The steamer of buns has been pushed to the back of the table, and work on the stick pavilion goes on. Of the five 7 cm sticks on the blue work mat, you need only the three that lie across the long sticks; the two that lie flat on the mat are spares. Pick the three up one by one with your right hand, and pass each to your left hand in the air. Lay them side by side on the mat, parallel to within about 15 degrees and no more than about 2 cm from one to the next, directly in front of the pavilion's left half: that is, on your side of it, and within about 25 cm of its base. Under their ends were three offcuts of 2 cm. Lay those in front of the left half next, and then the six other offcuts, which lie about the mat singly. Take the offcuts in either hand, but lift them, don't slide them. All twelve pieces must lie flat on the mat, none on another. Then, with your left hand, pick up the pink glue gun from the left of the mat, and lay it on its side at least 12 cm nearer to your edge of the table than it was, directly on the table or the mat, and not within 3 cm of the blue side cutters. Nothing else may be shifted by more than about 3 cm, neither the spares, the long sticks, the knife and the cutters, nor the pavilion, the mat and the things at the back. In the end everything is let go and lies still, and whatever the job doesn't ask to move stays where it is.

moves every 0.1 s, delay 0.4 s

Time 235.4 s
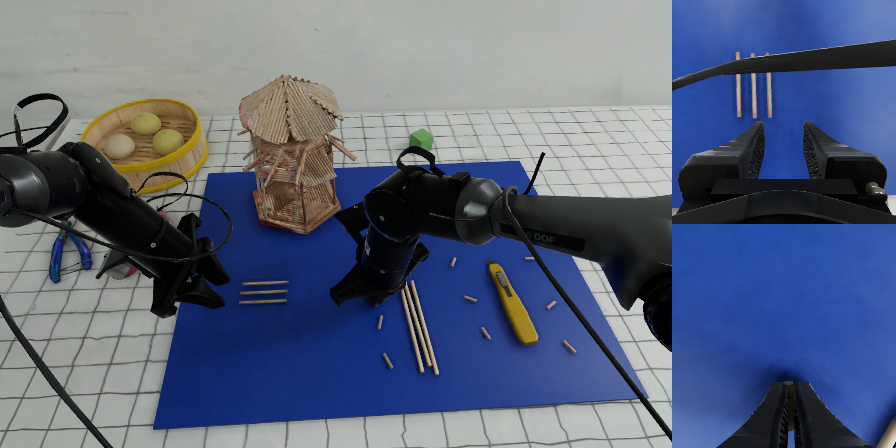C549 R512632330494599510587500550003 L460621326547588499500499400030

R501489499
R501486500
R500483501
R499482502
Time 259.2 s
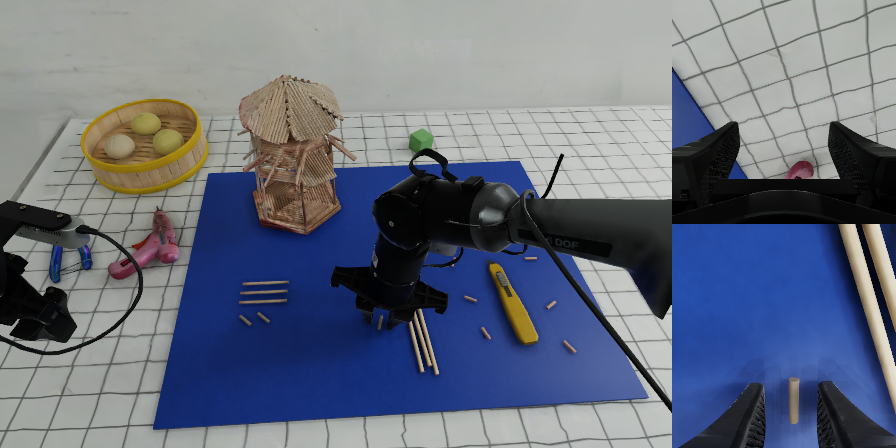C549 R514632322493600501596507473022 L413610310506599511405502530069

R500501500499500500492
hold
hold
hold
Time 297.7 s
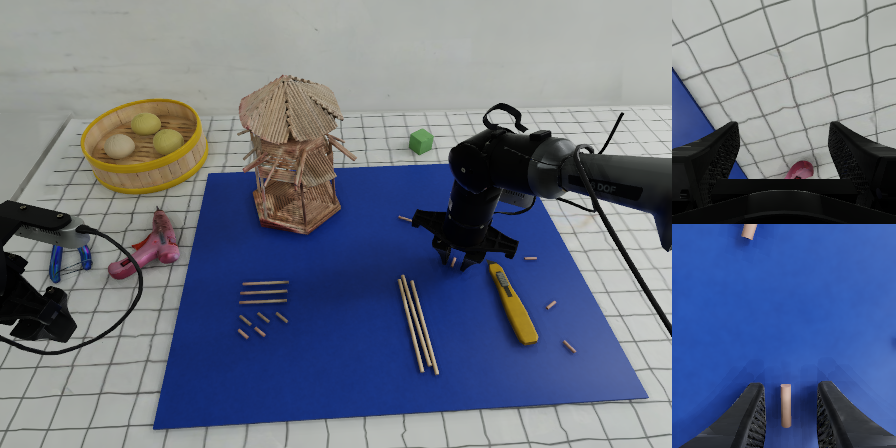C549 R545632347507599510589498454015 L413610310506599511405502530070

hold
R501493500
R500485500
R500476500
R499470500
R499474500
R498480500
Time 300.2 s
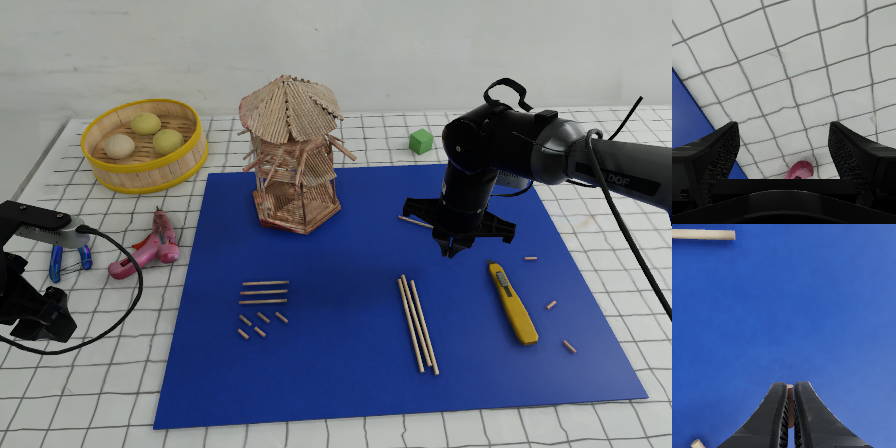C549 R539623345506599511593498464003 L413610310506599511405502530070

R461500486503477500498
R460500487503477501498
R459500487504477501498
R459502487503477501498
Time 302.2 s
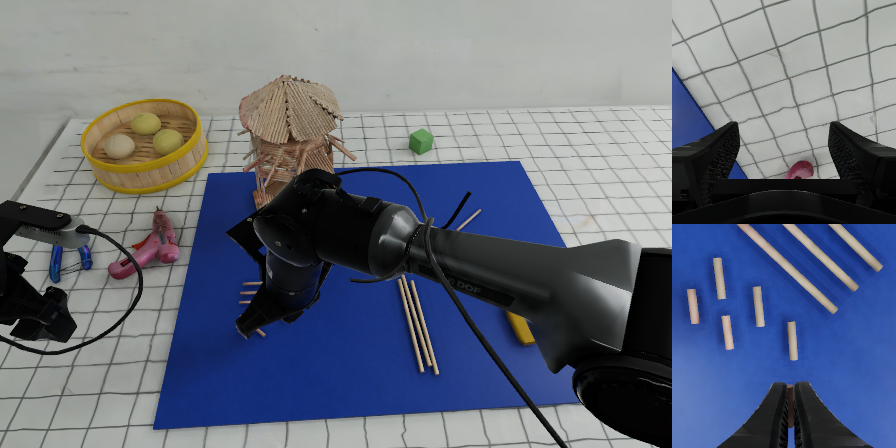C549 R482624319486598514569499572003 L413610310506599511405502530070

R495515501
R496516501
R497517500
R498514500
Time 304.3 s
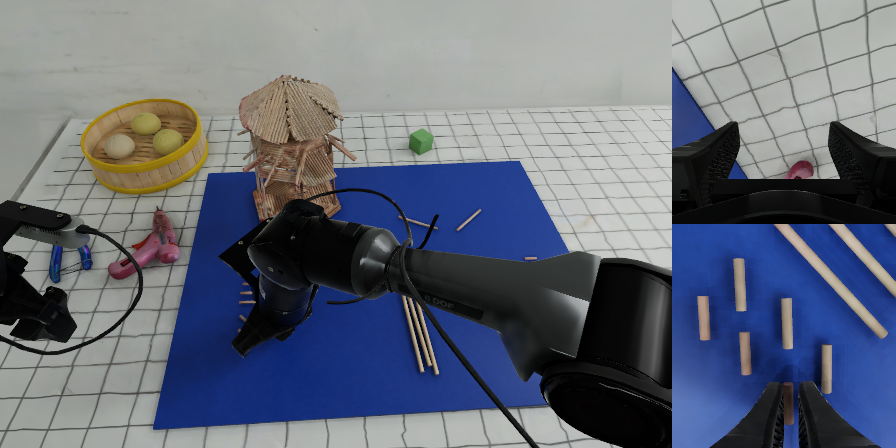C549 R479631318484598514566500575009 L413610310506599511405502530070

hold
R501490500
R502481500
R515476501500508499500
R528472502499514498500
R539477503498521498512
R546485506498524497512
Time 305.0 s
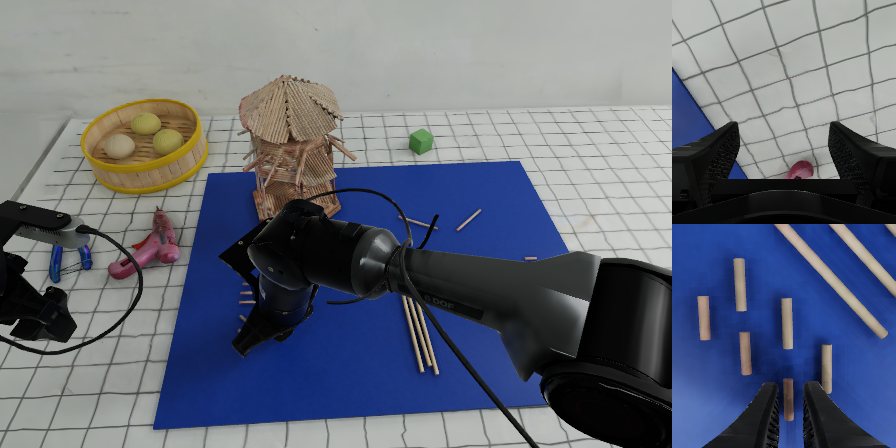C549 R479630318484598514566500575010 L413610310506599511405502530070

R550493508498525497506
R550496508498525497500
R548496509499525498500
R546495510500525499500
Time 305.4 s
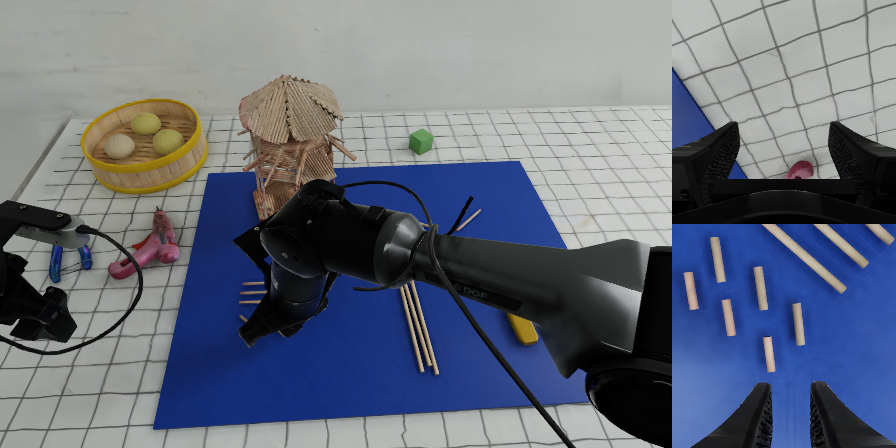C549 R485624317486598513576501566019 L413610310506599511405502530070

R546495510500524499500
R546496510500524499500
R546496509500524499500
R546496509499525499500
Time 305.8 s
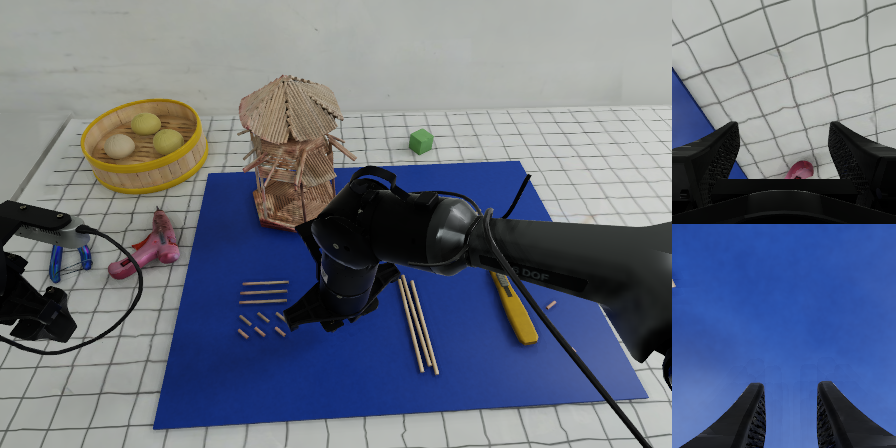C549 R503625318495599512592500539022 L413610310506599511405502530070

R546496509499525499500
R546497508499524500500
R546497507499524500500
R546498507499524500500
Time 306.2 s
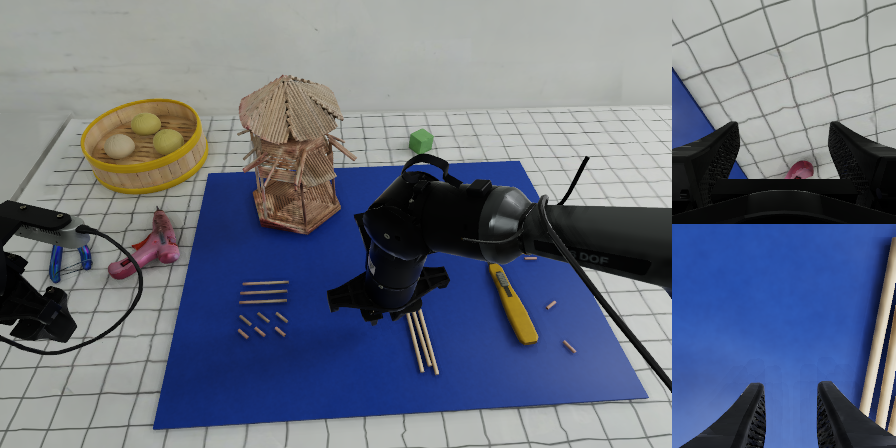C549 R515625320499599510598499517022 L413610310506599511405502530070

R545498506499525501500
R544498505498525501500
R544498505498525501500
R544498504498525502500
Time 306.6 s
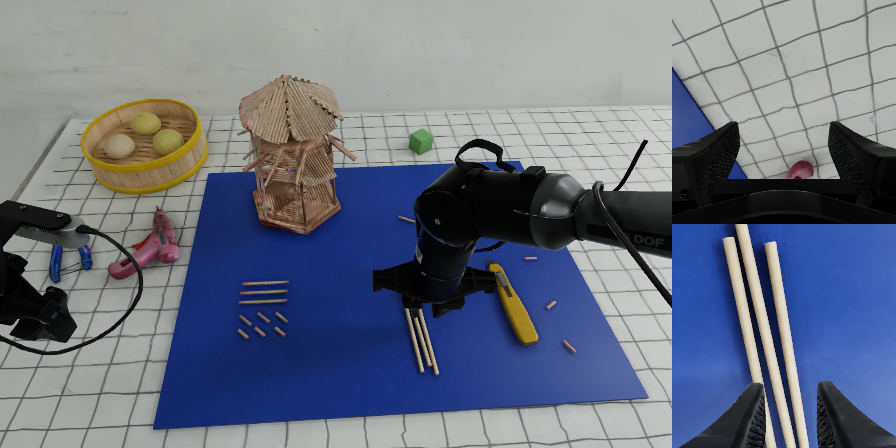C549 R530625322503600508600498491022 L413610310506599511405502530070

R544498504498525502500
R544498504498525502500
R544499504498525502500
R542499503499524502500
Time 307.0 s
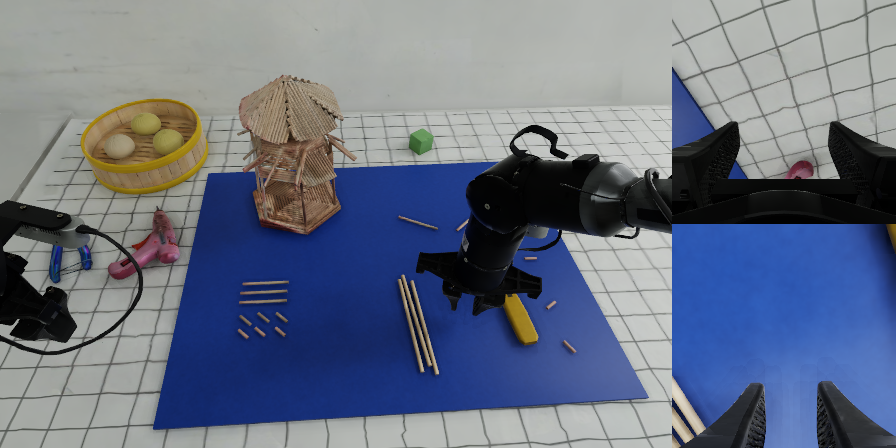C549 R544626324504600504594497465022 L413610310506599511405502530070

R530498502499517501500
R525497501500515501500
R523497501500514501500
R524498501499514501500
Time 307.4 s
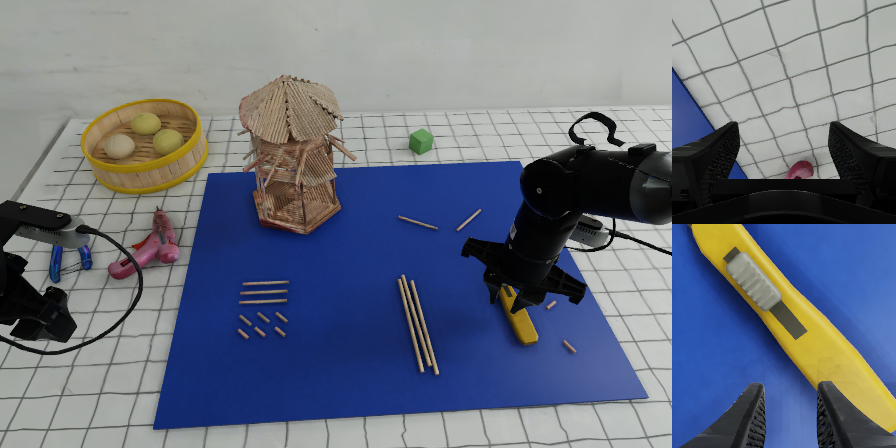C549 R559627325503600500581497441022 L413610310506599511405502530070

R521498501499512501500
R518497500500510501500
R514498499500509501500
R513498499500508501500
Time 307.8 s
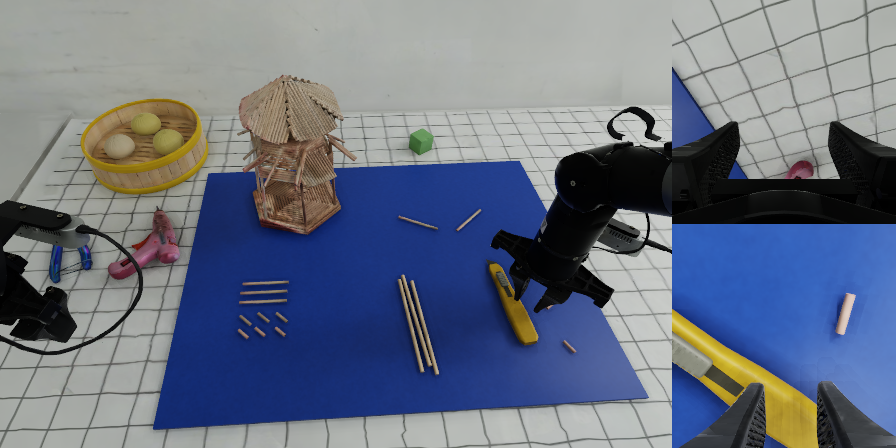C549 R567627326502600498571497429022 L413610310506599511405502530070

R512497500500507501500
R511497500500507500500
R511497500500507500500
R509497499500506500500
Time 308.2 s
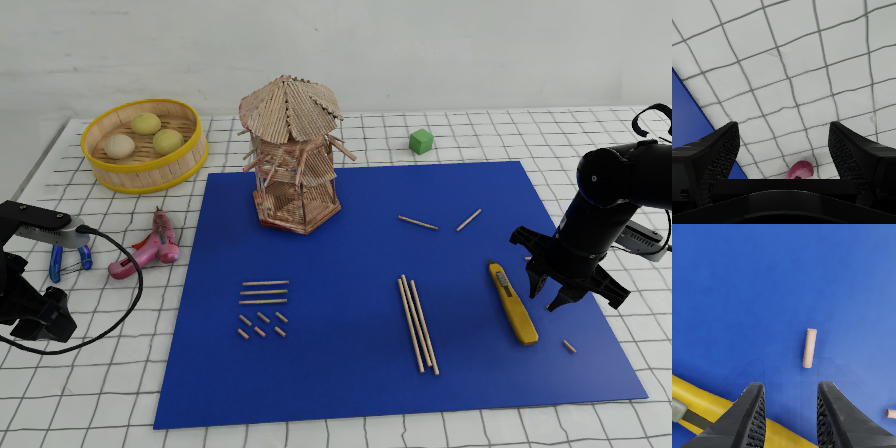C549 R572627327501600498563497423022 L413610310506599511405502530070

R507497499500504500500
R504497499
R503497498
R503497498
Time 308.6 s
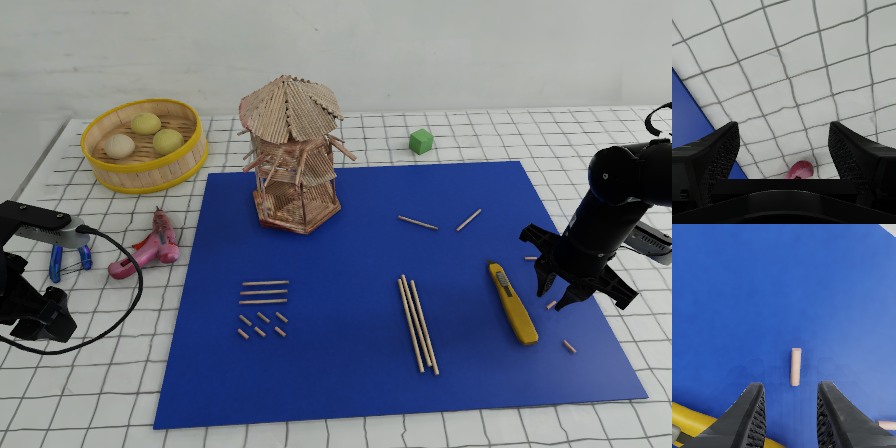C549 R575627327500600497559498419022 L413610310506599511405502530070

R503497498
R502497499
R501498499
hold
hold
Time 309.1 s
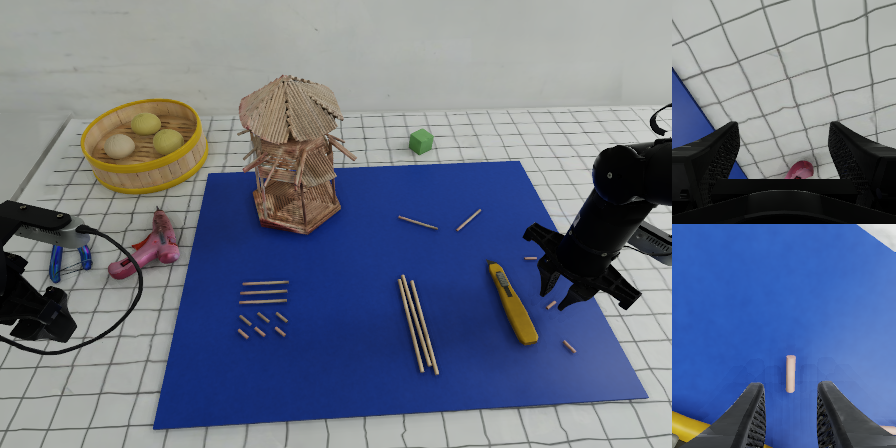C549 R576627327500600498558498418022 L413610310506599511405502530070

hold
hold
R501507500
R501515500
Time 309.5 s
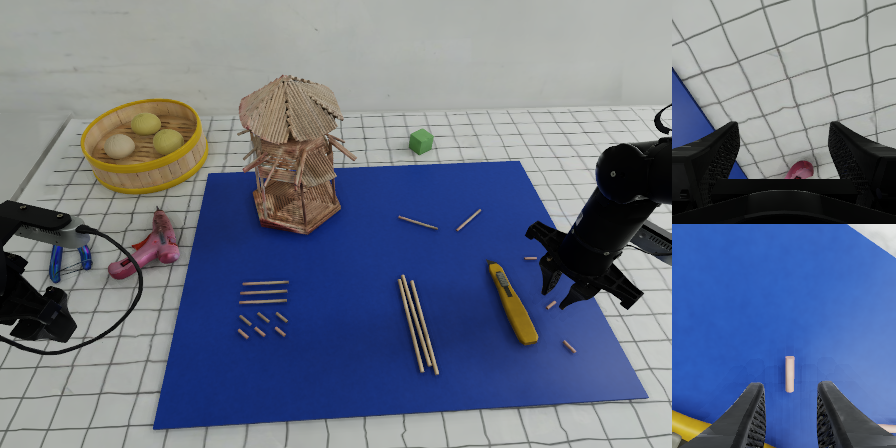C549 R576627327500600498557498418022 L413610310506599511405502530070

R500519501
R500521502
R499516502
R499510501
R500506501
R500506500
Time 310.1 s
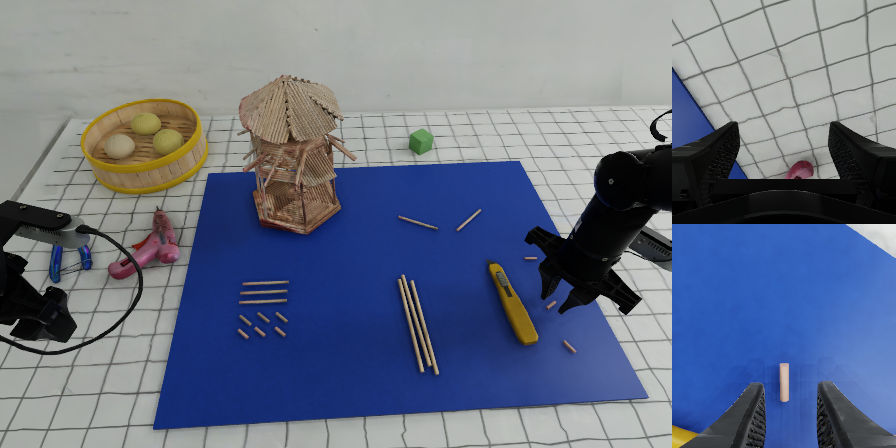C549 R576630327500600498556498417022 L413610310506599511405502530070

R500506500
R500505500
R500504500
R500503500
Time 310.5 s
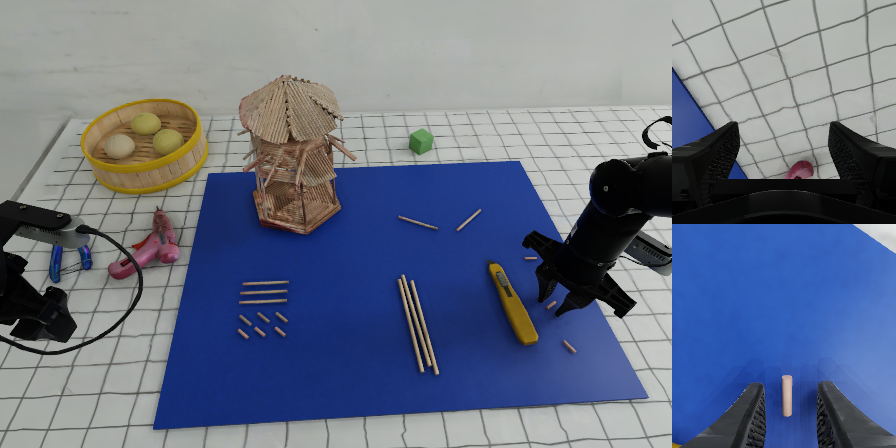C549 R576631327500600498556498417022 L413610310506599511405502530070

R499501500499499500478
R500501500499499500478
R500501499499500500493
hold
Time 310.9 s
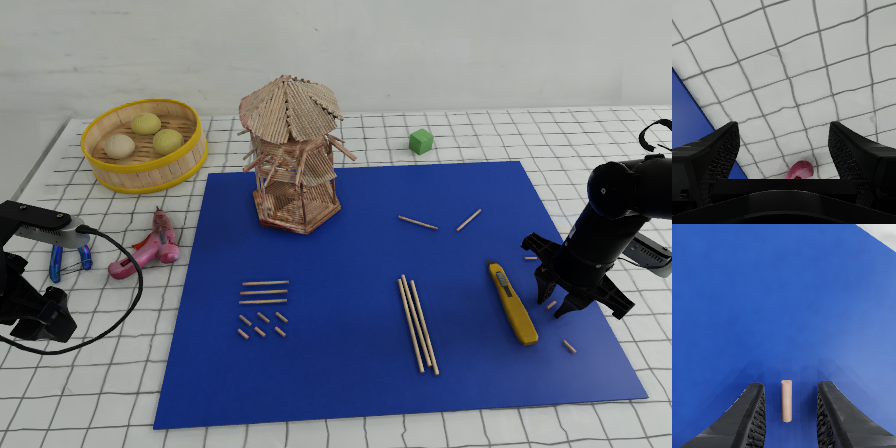C549 R576632327500600498556498417022 L413610310506599511405502530070

hold
hold
R500493500
R500485500
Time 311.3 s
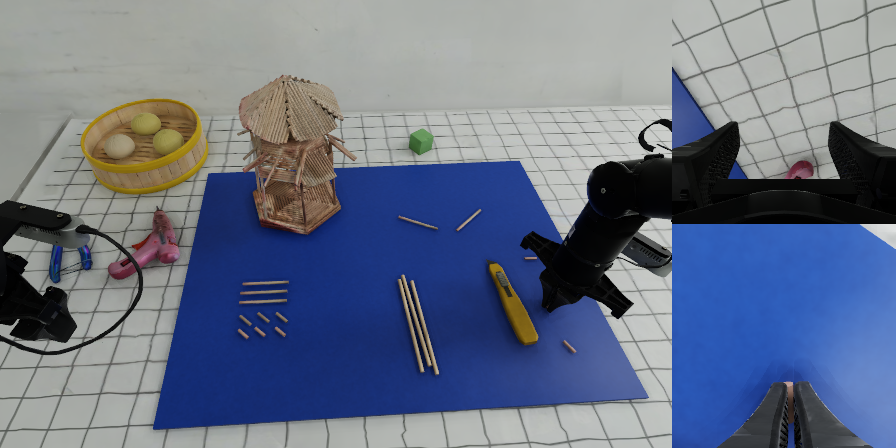C549 R576632327500600498556499417003 L413610310506599511405502530070

R500477500
R500470500
R500474501
R500481502
R500488502
R500490502
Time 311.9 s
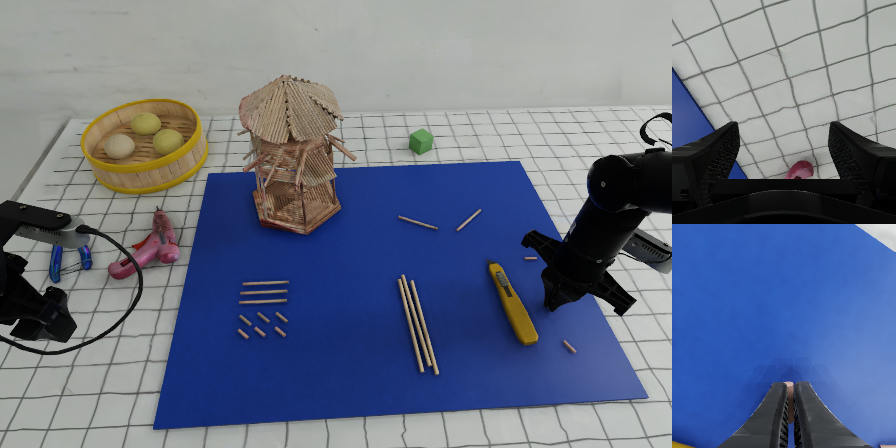C549 R576630327500600496556496417003 L413610310506599511405502530070

R500490502
R500490502
R500492502
R500495501
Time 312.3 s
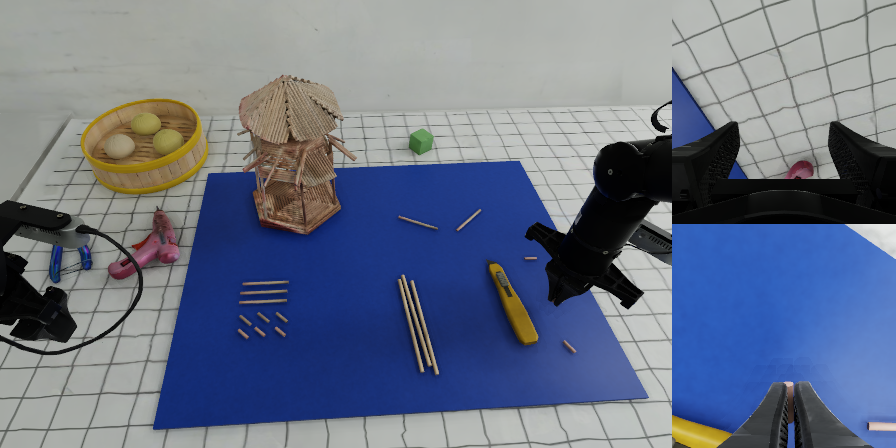C549 R576627327500600495556496417003 L413610310506599511405502530070

R500497500
hold
hold
hold
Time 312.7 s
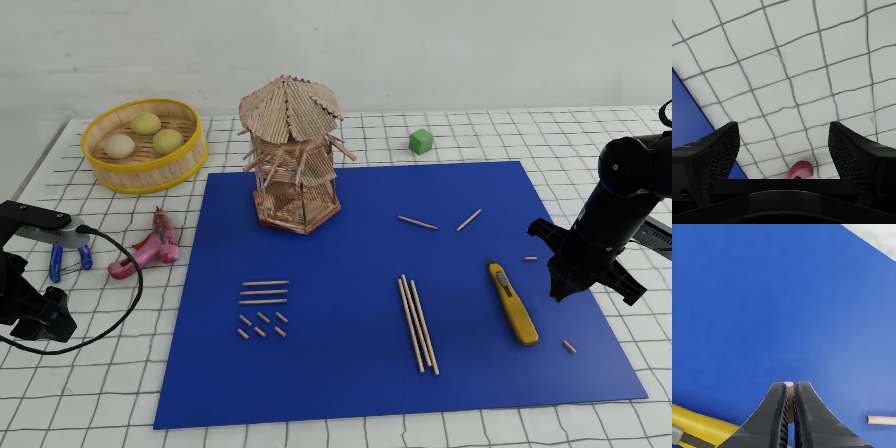C549 R576625327500600497556498417003 L413610310506599511405502530070

hold
R490500499501495500498
R481499498501490499498
R468499496502484498498
R460499494502480497498
R459499494503479497498
R459499495504478497498
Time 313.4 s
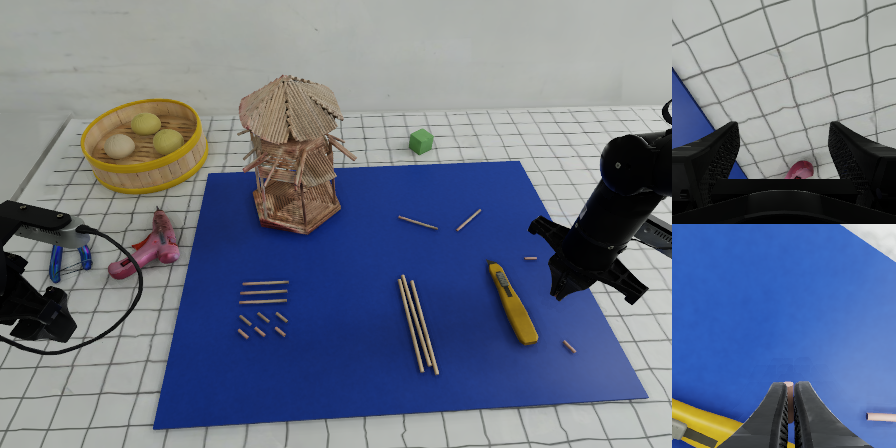C549 R574624327500600498558498419003 L413610310506599511405502530070

R459498497504478497498
R458498498505477497498
R458499499505477497498
R458501498504477497498
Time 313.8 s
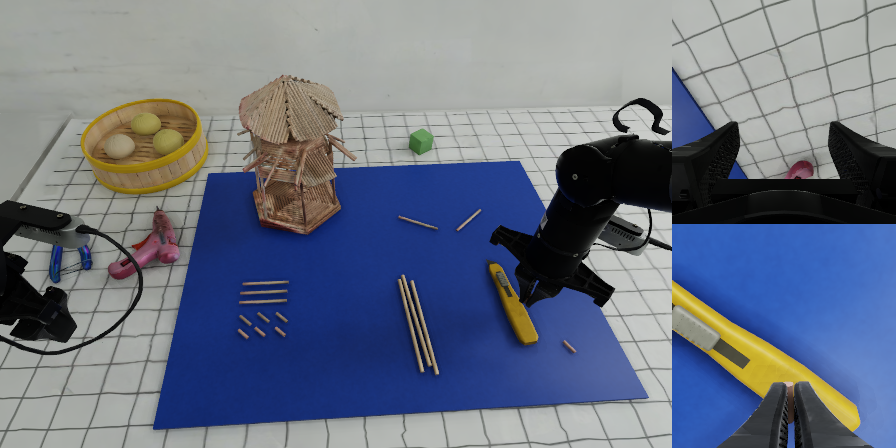C549 R563624324502600499572498431003 L413610310506599511405502530070

R458502497504478497498
R457503496504478497498
R457504496504477498498
R458504496504477498498
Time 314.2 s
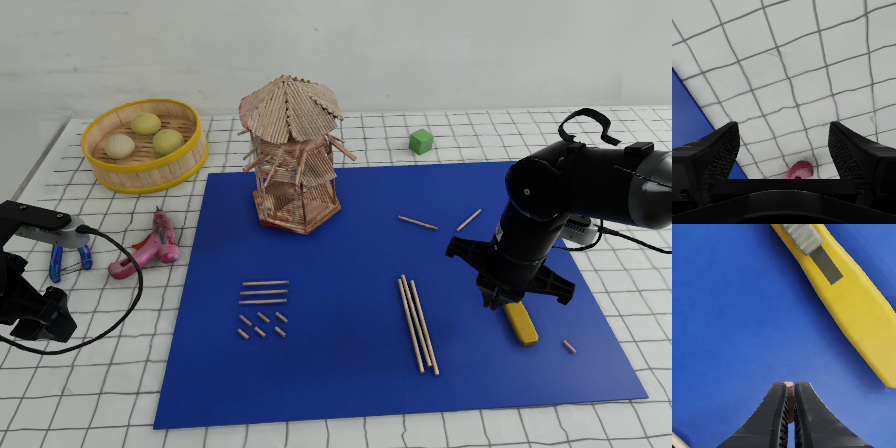C549 R547622323503600505588499452003 L413610310506599511405502530070

R458504496504477498498
R457503496504477498498
R457503496504477498498
R457504495504477498498
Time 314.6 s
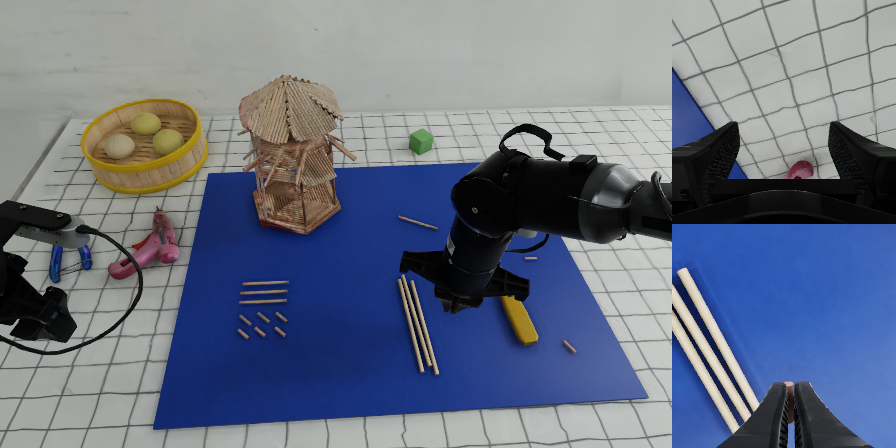C549 R534621321503600509596500471003 L413610310506599511405502530070

R457504494504478498498
R458504494504478498498
R458504494504477498498
R458504494504477498498
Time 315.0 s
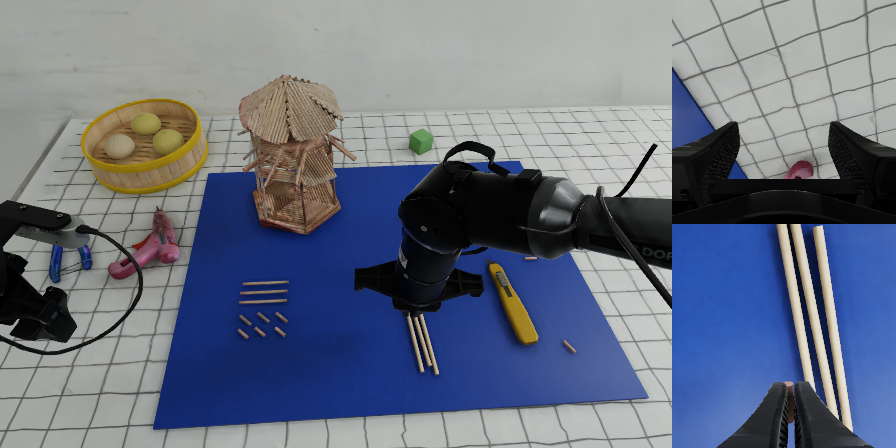C549 R518621319499599514600501498003 L413610310506599511405502530070

R458504494504477498498
R458504493504477499498
R458504493504477499498
R458504493504477499498
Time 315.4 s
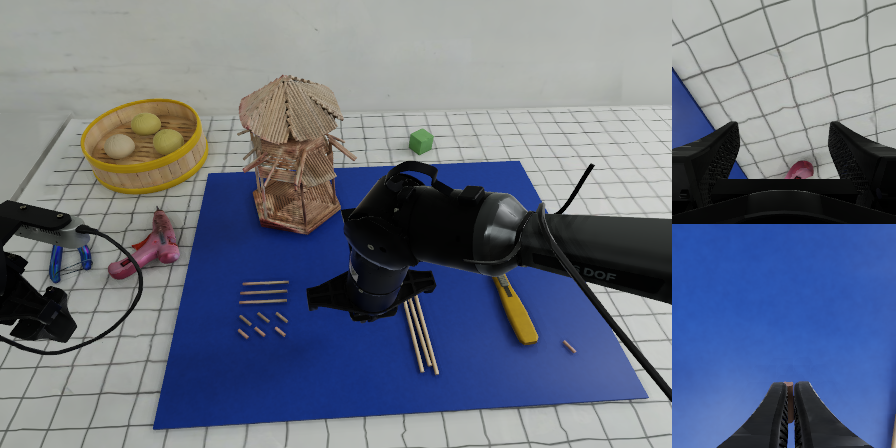C549 R506620317495598517598501518003 L413610310506599511405502530070

R457504492504478500498
R456505491504478500498
R457507491503478500498
R460510491502479500498
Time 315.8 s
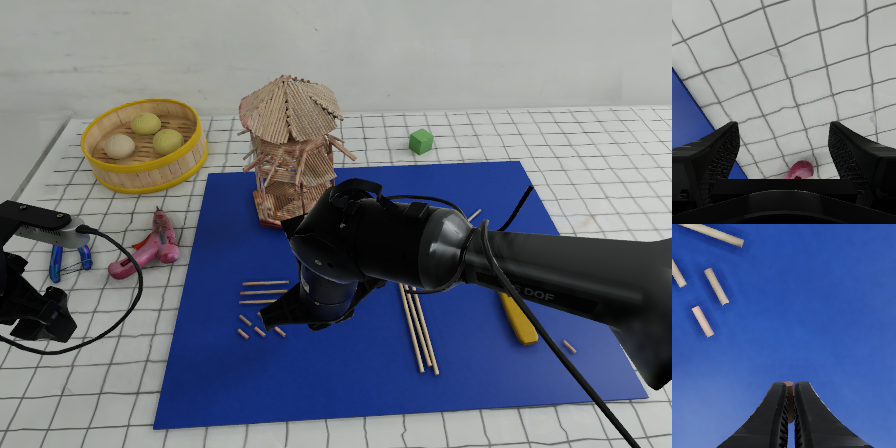C549 R492620316490598519591501541003 L413610310506599511405502530070

R471510492501484500498
R477514492501488500498
R481516493501490500498
R482517494501491500498
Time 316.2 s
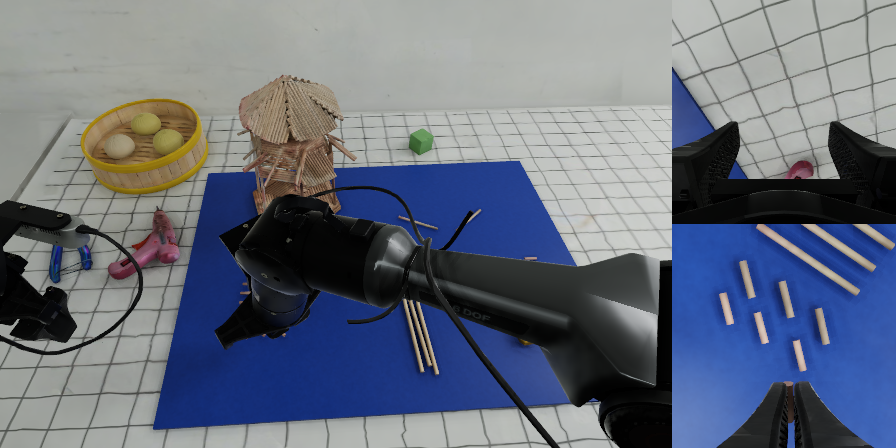C549 R478620315484596521579500561003 L413610311506599511405502530070

R483516495500492501498
R484513495501494501498
R488512496501496502498
R490512496501497502498
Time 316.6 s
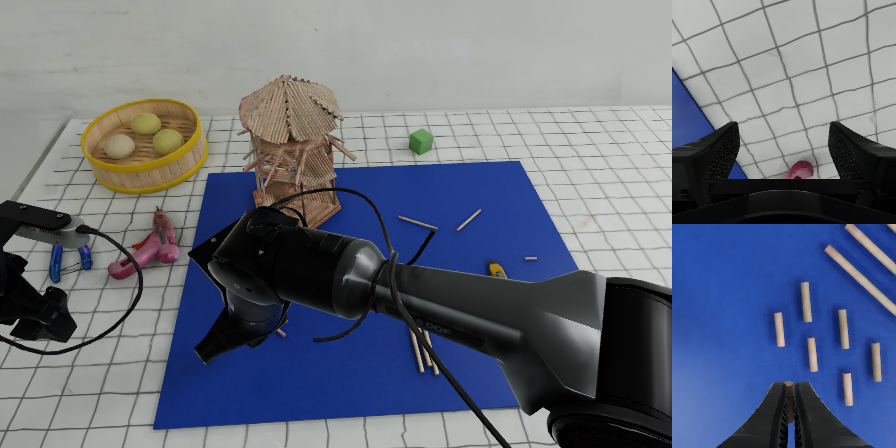C549 R472623313482596519571499571003 L413610311506599511405502530070

R492513498501497501498
R494516497
R495517497
R495513497
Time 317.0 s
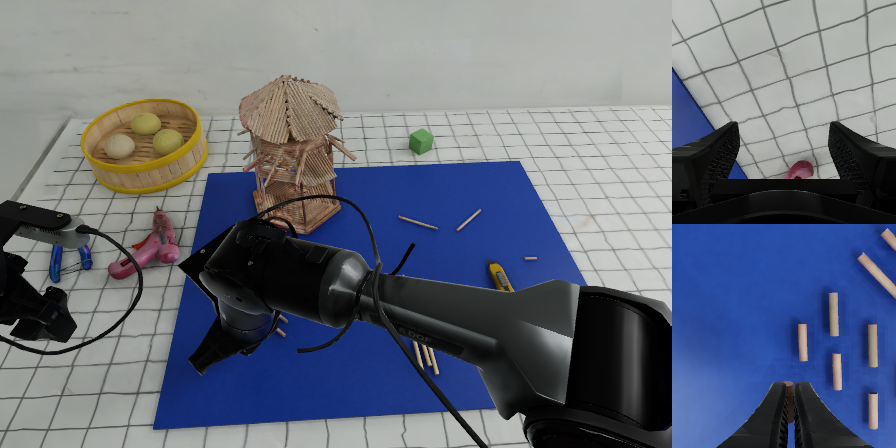C549 R469626312481596518568500574003 L413610311506599511405502530070

R495510497
R495508497
R495508497
R495508497
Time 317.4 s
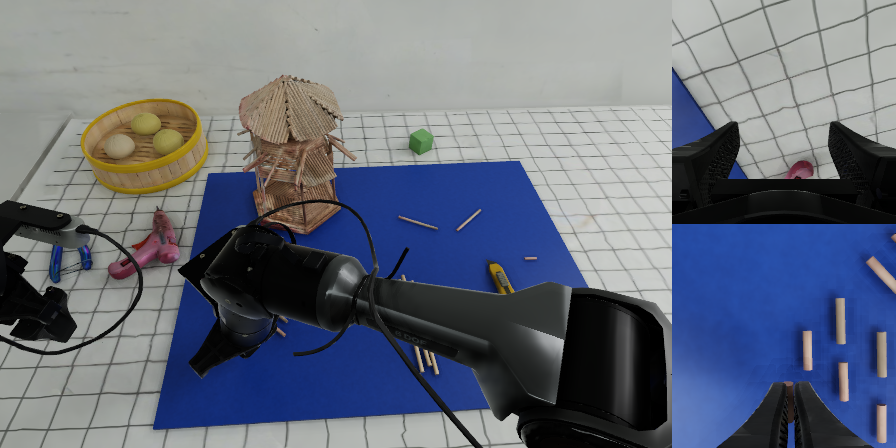C549 R469628312481596518567500574003 L413610311506599511405502530070

R495508497
R496506497
R498504498
R499502500
hold
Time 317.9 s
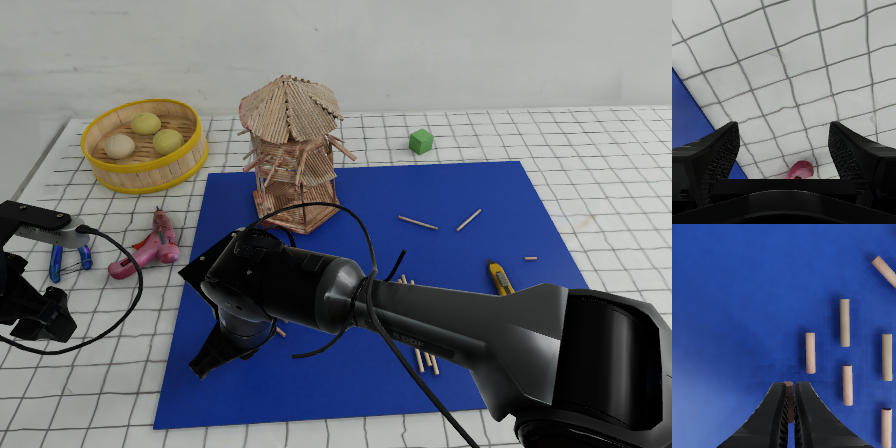C549 R468629312480596518567500575003 L413610311506599511405502530070

hold
hold
hold
hold
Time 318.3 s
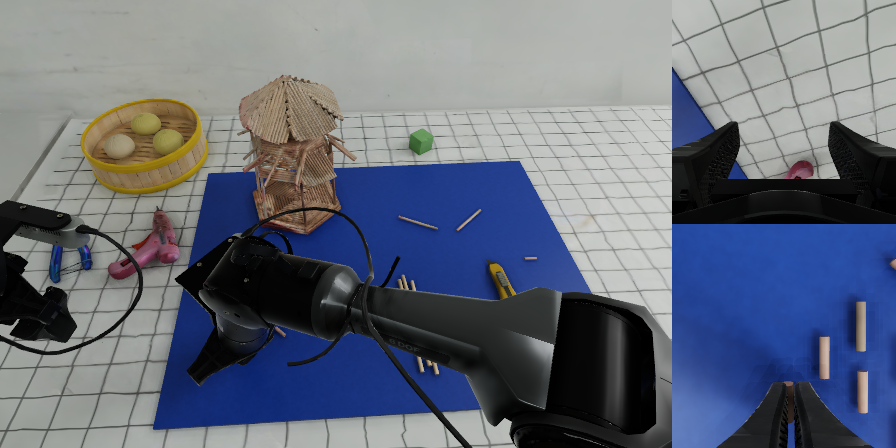C549 R467631311480596518566500575003 L413610311506599511405502530070

R500499501500500501514
R500499501500500501508
hold
hold
hold
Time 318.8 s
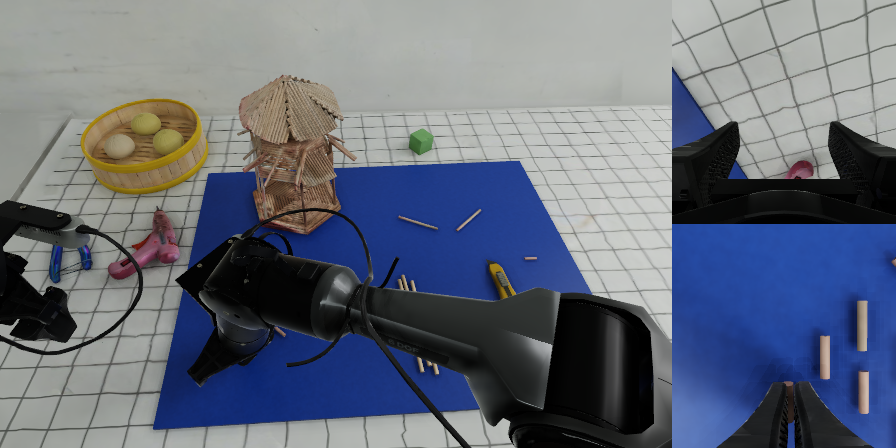C549 R467631311480596518566500575005 L413610311506599511405502530070

hold
hold
R501488499
R502479499
